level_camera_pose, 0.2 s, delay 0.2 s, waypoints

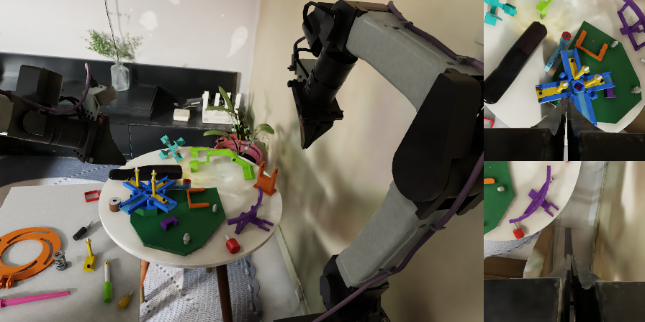R 160 322 586, -9 91 41, 98 0 22, 1. L -217 427 617, 75 43 51, 63 -24 -74, 1. Camera 560, 6 55 83, 99 -11 0
R540581397491591541598500522001 L446607404575543551563476426001

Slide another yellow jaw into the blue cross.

R540580396490591541598500522002 L447616413564547561577466446002
